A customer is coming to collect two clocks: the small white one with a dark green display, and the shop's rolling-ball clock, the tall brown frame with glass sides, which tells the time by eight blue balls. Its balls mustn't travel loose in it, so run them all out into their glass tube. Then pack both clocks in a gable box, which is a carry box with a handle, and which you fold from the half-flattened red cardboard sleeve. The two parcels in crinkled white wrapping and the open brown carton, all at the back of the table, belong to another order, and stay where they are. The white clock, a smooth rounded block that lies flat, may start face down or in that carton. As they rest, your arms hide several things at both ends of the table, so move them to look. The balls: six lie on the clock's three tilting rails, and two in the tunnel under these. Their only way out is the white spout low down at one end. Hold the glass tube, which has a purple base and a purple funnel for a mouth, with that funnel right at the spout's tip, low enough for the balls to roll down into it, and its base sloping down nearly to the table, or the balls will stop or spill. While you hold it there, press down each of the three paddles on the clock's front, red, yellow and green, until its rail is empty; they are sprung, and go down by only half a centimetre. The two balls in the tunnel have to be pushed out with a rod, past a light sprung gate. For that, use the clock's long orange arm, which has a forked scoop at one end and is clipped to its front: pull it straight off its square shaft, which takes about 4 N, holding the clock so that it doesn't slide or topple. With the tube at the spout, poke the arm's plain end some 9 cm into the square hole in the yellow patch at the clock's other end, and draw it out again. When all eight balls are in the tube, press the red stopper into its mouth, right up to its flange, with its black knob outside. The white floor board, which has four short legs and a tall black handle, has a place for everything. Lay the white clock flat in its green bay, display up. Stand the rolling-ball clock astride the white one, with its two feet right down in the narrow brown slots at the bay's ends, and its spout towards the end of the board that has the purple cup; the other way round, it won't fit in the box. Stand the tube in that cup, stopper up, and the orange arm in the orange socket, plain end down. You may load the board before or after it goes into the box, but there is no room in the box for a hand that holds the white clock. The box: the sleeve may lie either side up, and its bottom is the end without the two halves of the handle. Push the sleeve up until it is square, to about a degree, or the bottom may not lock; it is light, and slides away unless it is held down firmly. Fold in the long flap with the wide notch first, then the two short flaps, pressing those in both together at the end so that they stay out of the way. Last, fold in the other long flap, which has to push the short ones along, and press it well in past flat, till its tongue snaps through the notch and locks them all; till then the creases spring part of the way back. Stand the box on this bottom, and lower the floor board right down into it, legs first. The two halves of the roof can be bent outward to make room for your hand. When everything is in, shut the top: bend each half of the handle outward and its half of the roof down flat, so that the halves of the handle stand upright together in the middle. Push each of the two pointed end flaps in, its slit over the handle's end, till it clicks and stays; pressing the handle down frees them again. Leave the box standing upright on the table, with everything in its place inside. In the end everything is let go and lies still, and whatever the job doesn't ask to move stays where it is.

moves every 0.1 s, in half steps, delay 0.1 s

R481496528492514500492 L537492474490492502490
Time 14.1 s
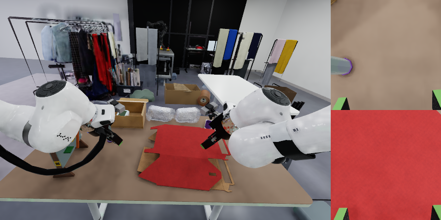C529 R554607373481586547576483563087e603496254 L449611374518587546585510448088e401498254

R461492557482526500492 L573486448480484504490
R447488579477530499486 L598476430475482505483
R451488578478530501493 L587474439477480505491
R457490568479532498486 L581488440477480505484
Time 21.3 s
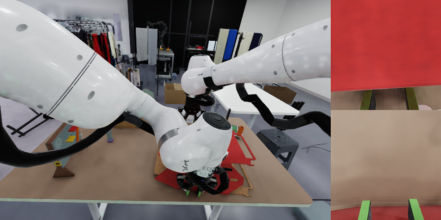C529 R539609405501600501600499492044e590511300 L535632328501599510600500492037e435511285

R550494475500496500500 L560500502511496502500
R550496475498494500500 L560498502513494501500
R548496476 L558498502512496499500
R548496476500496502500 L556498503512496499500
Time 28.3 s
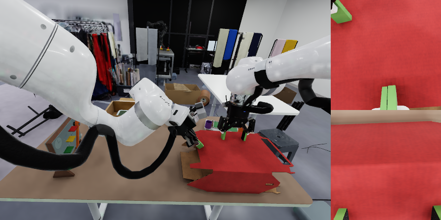C529 R582605372500598480600499497087e601498274 L543602358571570498498500400000e425507284

R500506500 L500524502499500476500
R502506500 L500528498499500478500
R502506500 L504526497500500480500
R500506500 L506524499500500480500
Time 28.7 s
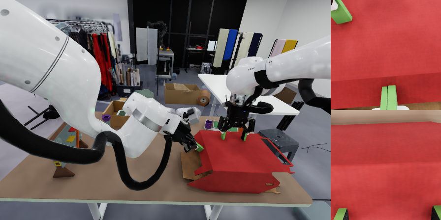C529 R582605372500598480600499497087e601498274 L544607359582558498498499400000e425508288

R500506500 L510522498500500480500
R500506500 L512522499500500480500
R502506500 L477514476499500488500
R502506500 L437506454
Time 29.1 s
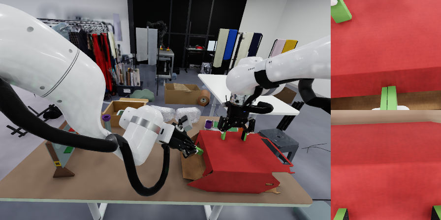C529 R582605372500598480600499497087e601498274 L545611358589546498498499400000e424510291

R500506500 L418498429
R500506500 L431500423
R502506500 L453514414
R502506500 L461516412
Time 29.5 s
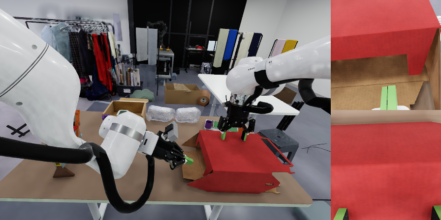C529 R582605372500598480600499497087e601498274 L531613345589546498498499400000e419504281

R502506500 L465516411
R500506500 L468520415
R500506500 L484530444
R502506500 L498538470
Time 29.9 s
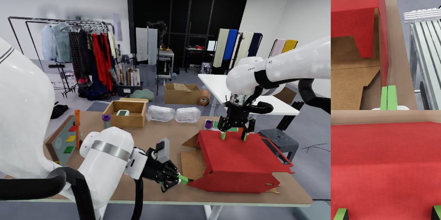C529 R582605372500598480600499497087e601498274 L525617328589546498498499400000e417501271

R502506500 L507528492
R502506500 L504518497
R500506500
R500506500
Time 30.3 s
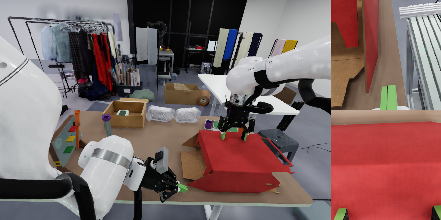C529 R582605372500598480600499497087e601498274 L525622325589545498498499400000e418502273

R502506500
R502506500
R502506500
R500506500
R500506500
R502506500
R502506500
R502506500
R500506500
R502506500
R502506500
R500508500 L527500501
R500508500 L553500501
R501508496 L555508527
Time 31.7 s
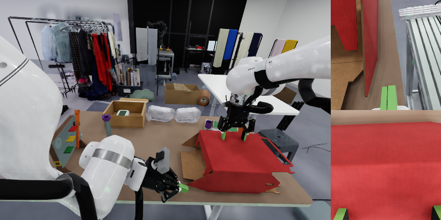C529 R582605372500598480600499497087e601498274 L528622325589545498498499400000e419502275

R501508494 L534518554
R501508494 L520518567
R501508494 L528516557
R501508494 L546508543
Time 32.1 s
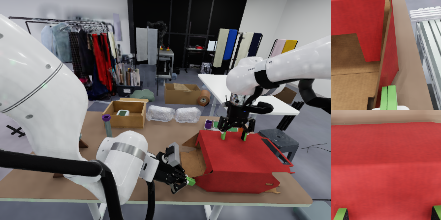C529 R582605372500598481600499497087e601498274 L535624334589545498499499400000e423506284

R501508494 L553506540
R501508494 L560504534
R501508494 L562504532
R501508494 L502498536
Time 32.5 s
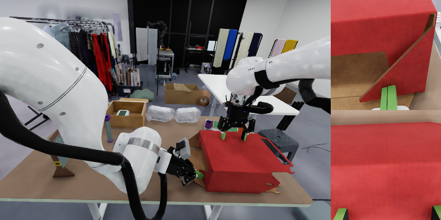C529 R582605372500598481600499497087e601498274 L545625341589545498498499400000e427511291

R501508494 L440492543
R501508494 L409486552500500500500
R501508494 L424486555500498502500
R501508494 L456498571500494508500
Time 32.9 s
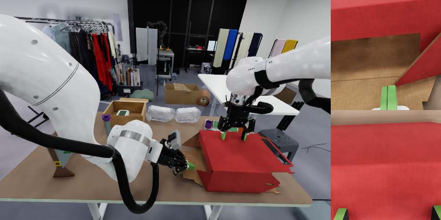C529 R582605372500598481600499497087e601498274 L535623351589546499500500400000e424510292

R501508494 L467500585500492510500
R501508494 L472500598500492510500
R501508494 L472506598498492511500
R501508494 L479506596498494509500
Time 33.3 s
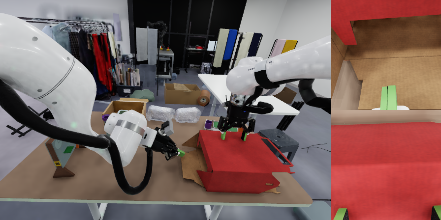C529 R582605372500598481600499497087e601498274 L527622369586551505506500400000e422511295

R501508494 L490502598499496506500
R501508494 L501504600
R501508494 L505506601
R501508494 L534504556
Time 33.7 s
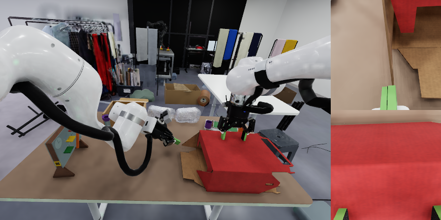C529 R582605372500598481600499497087e601498274 L525623388583555507509500400000e424517303

R501508494 L558502514
R501508494 L557504461
R501508494 L534506450
R501508494 L515512444
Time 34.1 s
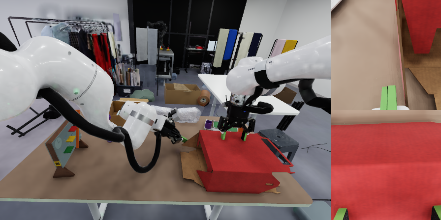C529 R582605372500598481600499497087e601498274 L535623389583555506508499400000e428521306

R501508494 L517512445
R501508494 L538510455
R501508494 L549506463
R501508494 L557502472
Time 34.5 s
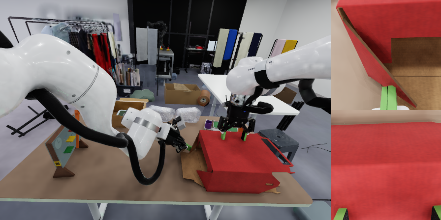C529 R582605372500598481600499497087e601498274 L540625378583555506508499400000e429519303

R501508494 L559504477
R501508494 L496496472502508489525
R501508494 L433488465502518479525
R501508494 L415488465500516480540
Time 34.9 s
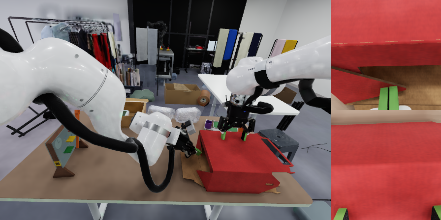C529 R582605372500598481600499497087e601498274 L546625371586552504504500400008e432520302

R501508494 L450496468499510488532
R501508494 L504510462502504500540
R501508494 L509512463500500500533
R501508494 L495512475500498500540
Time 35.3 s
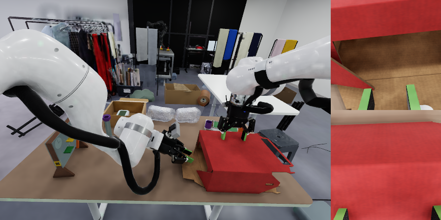C529 R582605372500598481600499497087e601498274 L537625364589545498498499400044e425515300

R501508494 L496508472500500498533
R501508494 L516508478500500500530
R501508494 L532506487502500500522
R501508494 L553506497502500500513
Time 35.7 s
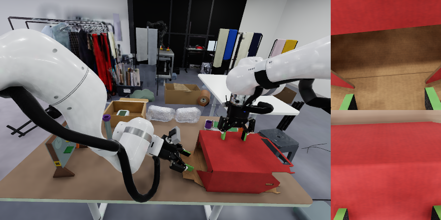C529 R582605372500598481600499497087e601498274 L538626358589545498498499400080e426515299

R501508494 L562508501
R501508494 L562508505e535526513
R501508496 L562506503e537524509
R501508496 L539504502
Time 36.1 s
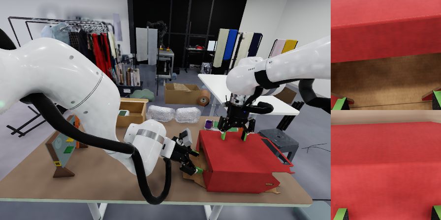C529 R582605372500598481600499497087e601498274 L550627358589545498498499400088e430519302

R501508496 L513504505
R501508496 L451494508500498500483
R501508496 L409484505500500500483
R501508496 L388474501486492501466
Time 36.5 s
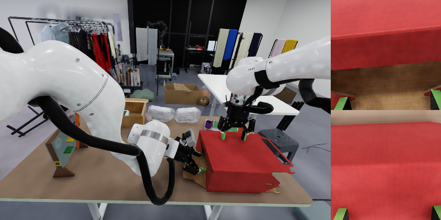C529 R582605372500598481600499497087e601498274 L548627359589546499499500400080e431518300

R501508496 L400474499472484502476
R501508496 L424478498446468507460
R501508496 L432476498427456511469
R501508496 L449482499421452513470
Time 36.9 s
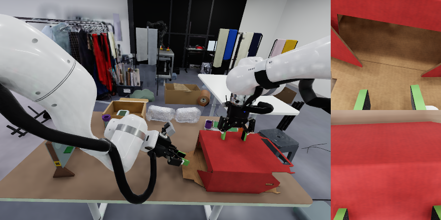C529 R582605372500598481600499497087e601498274 L529622359588548501517471406044e422510293

R501508496 L463494500423452512480
R501508496 L483504497453470508489
R501508496 L494510501451470508500
R501508496 L498514500435460510500
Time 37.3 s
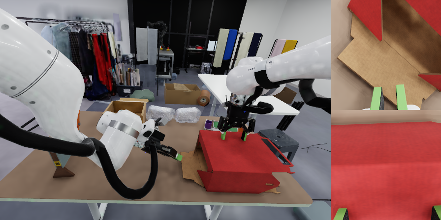C529 R582605372500598481600499497087e601498274 L523620359584554503544435438018e420507287

R501508496 L498514502453472510500
R501508496 L501512504451470508500
R501508496 L498514500437460509500
R501508496 L496516501453472510500
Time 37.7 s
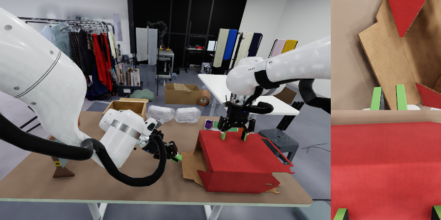C529 R582605372500598481600499497087e601498274 L522622359580560500559421483018e420507288

R501508496 L501504506485490505500
R501508496 L503502504
R501508496
R501508496
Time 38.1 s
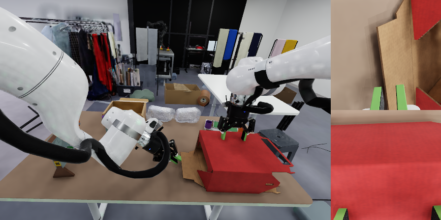C529 R582605372500598481600499497087e601498274 L522623359578562499562422499018e421507289

R501508496
R501508496
R501508496
R501508496
R501508496
R501508496
R501508496
R501508496
R501508496
R501508494 L502516500
R500508492 L502532500
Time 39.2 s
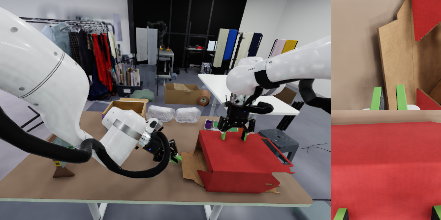C529 R582605372500598481600499497087e601498274 L522624359578562498562422499018e421508289

R500508492 L516528499
R500508492 L529512500
R501508494 L539496500
R501508494 L536500498
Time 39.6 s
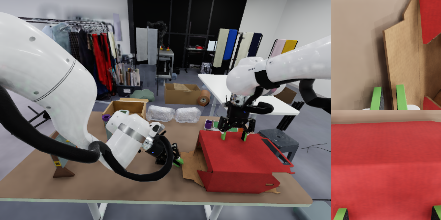C529 R582605372500598481600499497087e601498273 L526628359578562498562422499018e423510293

R501508494 L527484501499500496500
R501508494 L519462502499498494500
R501508494 L516450501499500488500
R501508494 L520450498501500484500
